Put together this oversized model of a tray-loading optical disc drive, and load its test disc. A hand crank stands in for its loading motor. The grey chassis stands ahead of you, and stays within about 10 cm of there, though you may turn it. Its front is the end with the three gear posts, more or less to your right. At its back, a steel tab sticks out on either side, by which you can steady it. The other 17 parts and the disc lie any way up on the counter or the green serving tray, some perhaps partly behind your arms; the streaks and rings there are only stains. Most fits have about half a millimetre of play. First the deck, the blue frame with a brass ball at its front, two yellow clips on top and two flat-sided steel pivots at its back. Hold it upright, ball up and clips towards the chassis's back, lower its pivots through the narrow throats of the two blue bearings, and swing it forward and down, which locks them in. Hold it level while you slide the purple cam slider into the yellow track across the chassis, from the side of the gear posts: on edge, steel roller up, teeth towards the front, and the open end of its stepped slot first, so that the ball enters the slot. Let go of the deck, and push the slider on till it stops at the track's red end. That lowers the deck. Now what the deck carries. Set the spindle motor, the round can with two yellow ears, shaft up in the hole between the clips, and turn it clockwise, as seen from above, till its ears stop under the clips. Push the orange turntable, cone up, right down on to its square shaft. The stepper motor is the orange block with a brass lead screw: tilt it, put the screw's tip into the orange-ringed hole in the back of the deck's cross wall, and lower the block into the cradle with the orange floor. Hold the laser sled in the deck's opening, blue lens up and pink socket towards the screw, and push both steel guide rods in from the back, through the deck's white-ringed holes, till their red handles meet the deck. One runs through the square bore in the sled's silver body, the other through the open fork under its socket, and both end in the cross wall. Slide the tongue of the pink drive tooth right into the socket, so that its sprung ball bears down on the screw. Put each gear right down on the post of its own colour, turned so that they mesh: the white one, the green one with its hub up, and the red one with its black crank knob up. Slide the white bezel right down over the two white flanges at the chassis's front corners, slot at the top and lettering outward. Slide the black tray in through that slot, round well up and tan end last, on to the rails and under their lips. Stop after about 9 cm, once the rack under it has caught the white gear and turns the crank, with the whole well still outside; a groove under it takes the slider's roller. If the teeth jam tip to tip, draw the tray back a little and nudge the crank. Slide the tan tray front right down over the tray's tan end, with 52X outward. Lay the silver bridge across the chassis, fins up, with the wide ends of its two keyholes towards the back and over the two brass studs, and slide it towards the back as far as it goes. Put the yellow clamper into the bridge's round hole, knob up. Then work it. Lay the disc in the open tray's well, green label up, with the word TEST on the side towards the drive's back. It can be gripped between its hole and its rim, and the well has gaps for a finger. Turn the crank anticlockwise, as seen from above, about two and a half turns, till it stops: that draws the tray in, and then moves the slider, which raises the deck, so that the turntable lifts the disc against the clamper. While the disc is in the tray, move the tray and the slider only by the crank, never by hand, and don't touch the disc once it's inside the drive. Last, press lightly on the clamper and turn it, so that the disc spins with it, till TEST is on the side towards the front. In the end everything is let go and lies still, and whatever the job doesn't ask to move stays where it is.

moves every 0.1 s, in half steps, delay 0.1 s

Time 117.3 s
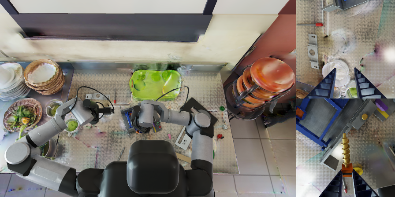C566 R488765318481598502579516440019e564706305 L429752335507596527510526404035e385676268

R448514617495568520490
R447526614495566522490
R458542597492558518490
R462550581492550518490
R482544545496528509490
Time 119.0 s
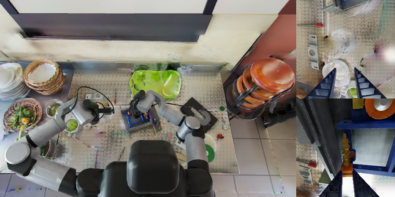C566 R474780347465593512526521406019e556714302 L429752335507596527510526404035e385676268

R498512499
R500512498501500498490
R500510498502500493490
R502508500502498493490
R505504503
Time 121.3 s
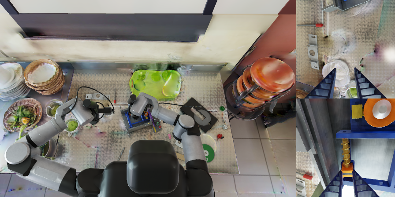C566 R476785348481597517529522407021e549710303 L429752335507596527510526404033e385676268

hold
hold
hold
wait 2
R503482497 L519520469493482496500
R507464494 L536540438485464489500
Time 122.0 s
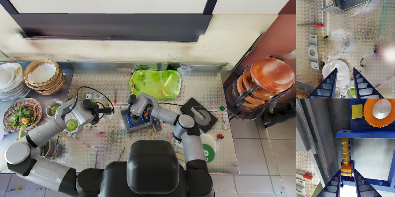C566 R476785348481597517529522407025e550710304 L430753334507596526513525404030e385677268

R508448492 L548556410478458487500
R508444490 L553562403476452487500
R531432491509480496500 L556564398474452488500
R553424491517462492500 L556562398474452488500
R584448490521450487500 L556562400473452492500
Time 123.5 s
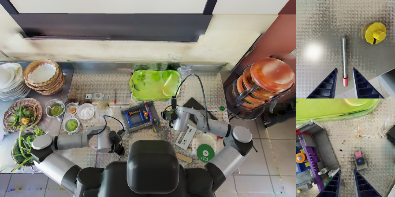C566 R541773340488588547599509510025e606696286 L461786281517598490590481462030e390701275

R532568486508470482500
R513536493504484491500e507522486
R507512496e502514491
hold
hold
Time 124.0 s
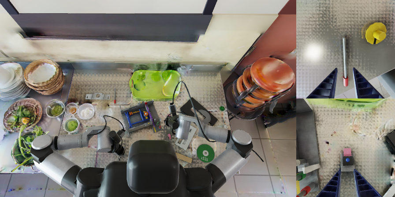C566 R545782339489587548597500523025e609700282 L461786281517598490590481462030e390702275

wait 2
L500506498
L501512496
L501516496
L501512498
L501512498
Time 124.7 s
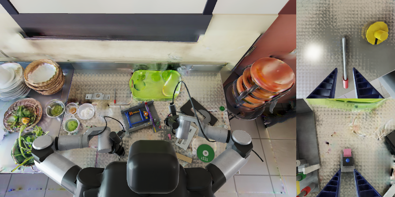C566 R545782339489587549597500523025e609700282 L461788280517598490590481461030e390703275

L501514498
L501516498
L501514498
L501512498
L502514500
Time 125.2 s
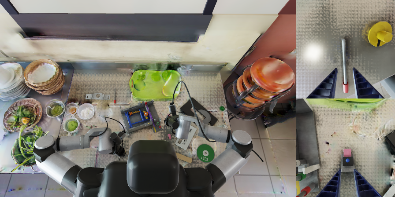C566 R545782339489587549597500523025e609700282 L462791279517598490590481461030e390705275

L502516500
L500514498
L500506498
L500500500
hold
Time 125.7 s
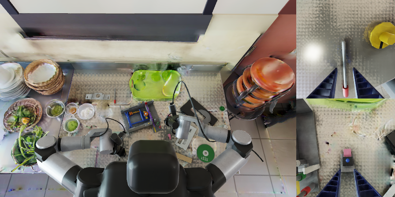C566 R545782339489587549597500523025e609700282 L462793279517598490590481462030e391706275

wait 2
L500500500500500500469
L500500500500500500469
L500500500500500500484
L500500500500500500495
L500500500500500500495
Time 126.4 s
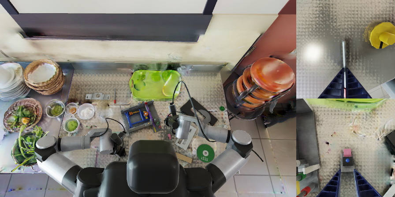C566 R545782339489587548597500523025e609700282 L462793279517598490590480462005e391705275

L500500500500500500495
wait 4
L497472505500502500495
L493444512500506500495
L474462556502524500495
L458492588502540501495
L448504607503540503495
L449506605502542501495
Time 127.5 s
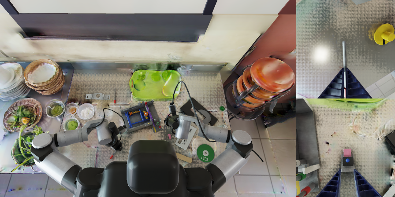C566 R545782339489587548597500523025e609700282 L456786290514598485579480442005e391700278

L449506605502542500495
L450506601500540500495
L460504580500530502495
L470502557500520502495
L486502526500510502495
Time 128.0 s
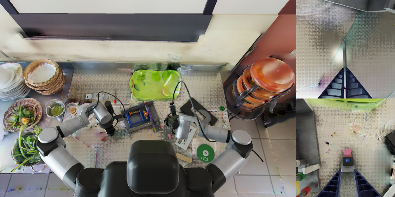C566 R545782339489587548597500523025e609700282 L445788313509598482553480417005e396700284

L494500510
hold
hold
L500506500
L500512500
L500510500
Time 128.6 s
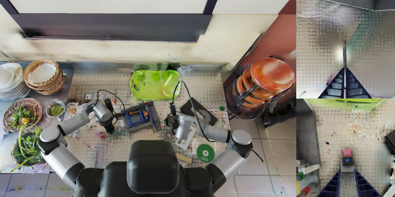C566 R545782339489587548597500523025e609700282 L443788316507598482551481416005e398701286

L498510500
L498512500
L500514498
L500512498
L500510500
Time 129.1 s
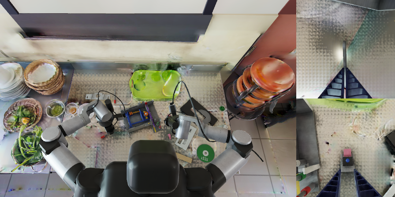C566 R545782339489587548597500523025e609700282 L443791316507598482551481416005e398702286

L500510500
L500510500
L500510498
L500506500
hold
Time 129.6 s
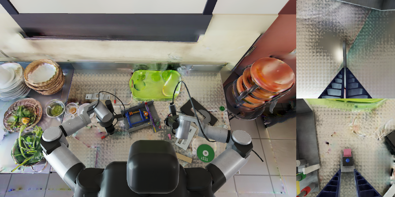C566 R545782339489587548597500523025e609700282 L443793316507598482551481416005e398703286

L500500500
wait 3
L500500500500500500529
L500500500500500500529
L500500500500500500520
hold
hold
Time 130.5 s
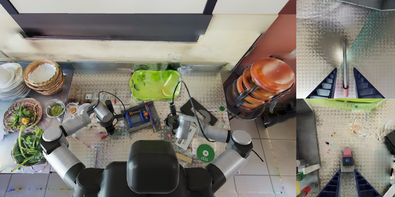C566 R545782339489587548597500523025e609700282 L443793316507598482551481416032e398703286

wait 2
L499482502
L498462507
L497446513500492500500
L498440511500484500500
L498432509500462500500
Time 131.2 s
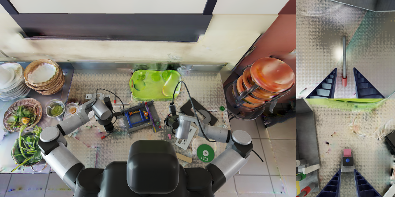C566 R545782339489587548597500523025e609700282 L443785317508598482554480419032e397699285

L501428504500442502500
L501426504499434502500
L502426501498432500500
L499426504496430499500
L501426504495432497500
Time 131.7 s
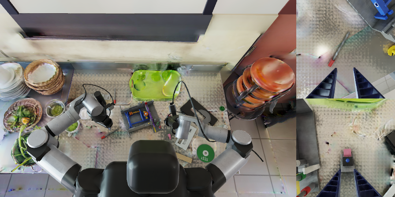C566 R545782339489587548597500523025e609700282 L443766317516598486590480462032e392689281

L499430502494432499500
L496434499493430498500
L474456486491430496500
L457476475491432496500
L446494464487430497500
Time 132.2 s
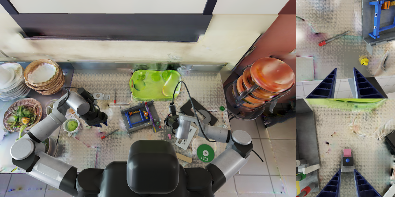C566 R545782339489587548597500523025e609700282 L440751315526596493593477528032e386678270

L441500461486430495500
L444512462484432494500
L451520467482432492500
L472542478479430491500
L487562489477430491500
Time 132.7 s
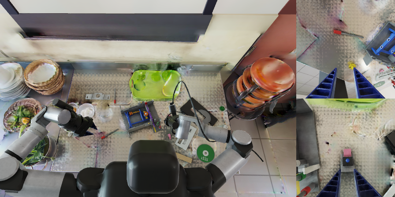C566 R545782339489587548597500523025e609700282 L426754308535594500549481585032e381668252

L496572493477432489500
L497574497479432489500
L499576496476434487500
L499576494474434486500
L497574497472434486500
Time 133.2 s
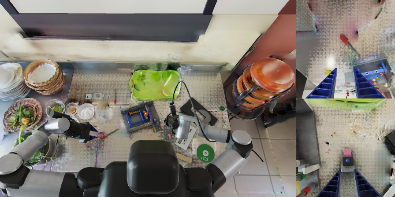C566 R545782339489587548597500523025e609700282 L426773307545589506487500599032e380672252

L497574497472436486500
L498560499479450489500
L497546495484462494500
L498522499491480498500
L500506498e497510495
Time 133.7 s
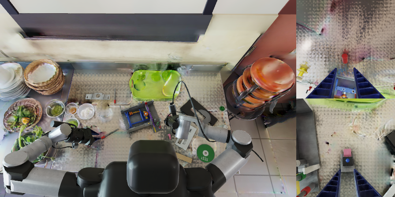C566 R545782339489587548597500523025e609700282 L426786307549587509450519584032e379679253

Le499508494
hold
hold
hold
L502506500501498498500
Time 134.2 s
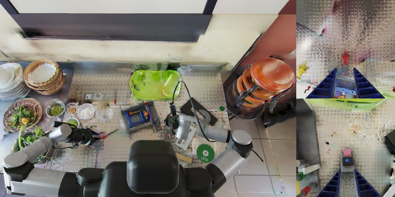C566 R545782339489587548597500523025e609700282 L426786307549587509449519584032e379680253

L506510501501496498500
L509512502500494498500
L508510500
L506512501500498498500
L506512501
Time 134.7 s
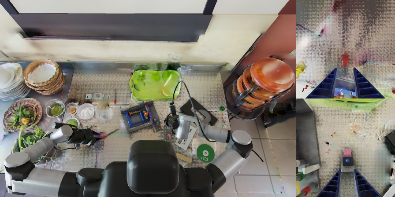C566 R545782339489587548597500523025e609700282 L428788308550586511447520583032e379682253

L506514501
L504512501500498500500
L505510503
L505512503
L507512502
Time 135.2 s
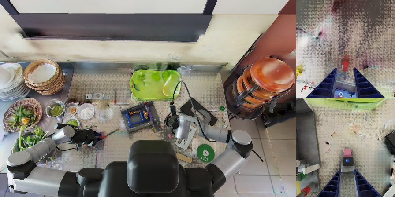C566 R545782339489587548597500523025e609700282 L430792308551586511447521582032e379684254

L507510502
L503504503
hold
L500500500
hold
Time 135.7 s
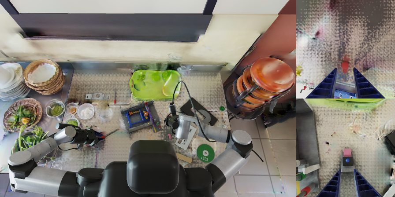C566 R545782339489587548597500523025e609700282 L431792308551585512447520582032e379686255

hold
hold
L500500500500500500467
L500500500500500500467
L500500500500500500482
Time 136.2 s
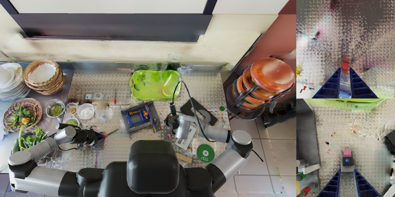C566 R545782339489587548597500523025e609700282 L431792308550586512447520582012e379686255

L500500500500500500489
L500500500500500500489
L500500500500500500489
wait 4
R500506502502500501520
R501510504502502501520
R501514504502502501511
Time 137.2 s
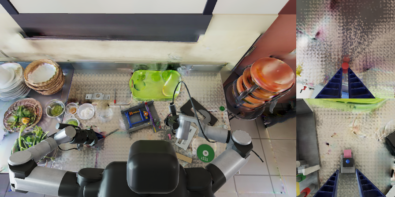C566 R545782339489586549598500522043e609701282 L431792308550586512447520582012e379686255

R501512506505502503500
R502510501
R500510502
R499510506
R499512506
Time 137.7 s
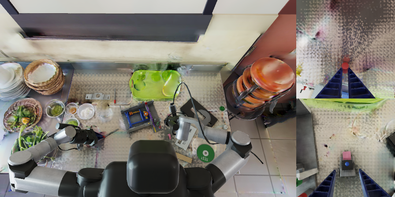C566 R545785341488585551598501521044e609702281 L431792308550586512447520582012e379686255

R499512506
R501508504
R499510504
R499512506
R499512506
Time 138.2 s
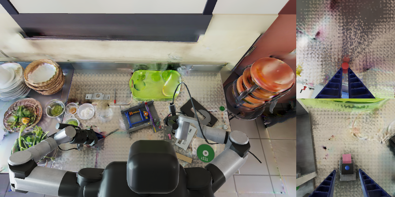C566 R545787342488585551598501521044e608704282 L431792308550586512447520582012e379686255

R499512506
R499508504
R500504502
hold
hold
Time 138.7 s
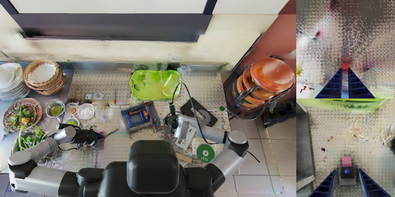C566 R544789343488585551598501521044e607705282 L431792308550586512447520582012e379686255

hold
R500502498500500500460
R500500500500500500460
R500500500500500500470
R500500500500500500479
R500500500500500500479
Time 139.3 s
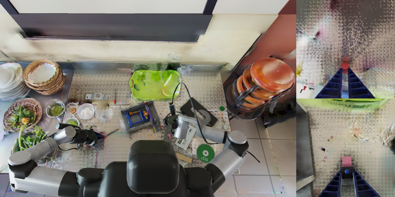C566 R544789343488585551598501521022e607703283 L431792308550586512447520582012e379685255

R500500500500500500479
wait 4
R498462499 L506466509505506503490
R494426499 L514434517508512506490
R475396506502496501490 L543440549519530518490
R460392504501492504490 L564462571527544528490
R432418506501492504490 L564476552518530516490
R413450505501492504490 L543490523507510504490
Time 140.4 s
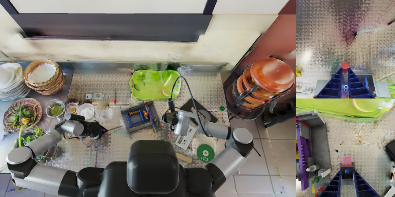C566 R538770342486586550597502524022e605697286 L439782318540591514464502593012e380682259

R393478499497492505490e430534552 L517500504
R387490503499494504490e418542553 L509498502
R381496502499494504490
R385496501499494504490
R389506500499494504490
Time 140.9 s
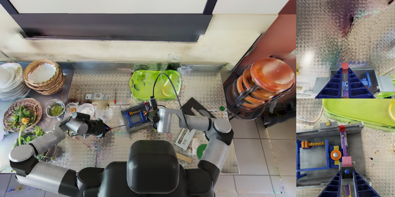C566 R506765342478586547595507531022e585704299 L443781319539591514466500594012e381684262

R393514501499494502490
R424542502498496500490
R451564504499498502490e457548494
R484558500e483544488
R497536497
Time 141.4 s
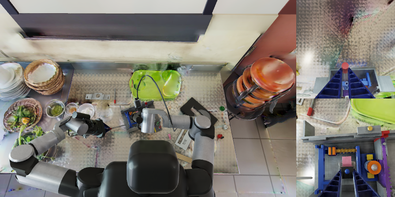C566 R489775342475586545593509534022e569710303 L443781320539591514466500594012e381684262

R500514502
R500506498
hold
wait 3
R498506500502500500508
R498514500502500501500
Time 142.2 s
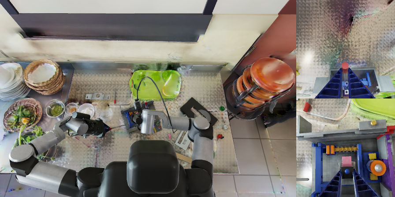C566 R489778342475586545594509534022e569713302 L443781320539591514466500594012e381684262

R498518499502500501500
R502516500
R500512498502500501500
R500512500
R500514498502500501500
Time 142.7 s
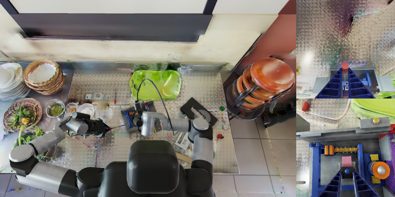C566 R488782342474584547593510534022e569715301 L443781320539591514466500594012e381684262

R500512500
R500506498
hold
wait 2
L504500501500498498490
L509500502
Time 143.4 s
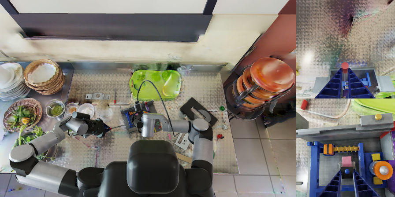C566 R488783342474584548593510535022e569716300 L443781320539591514466500594012e381684262

L511500503
L511500503501498498490
L511500502
L511500502500498498490
L511502502
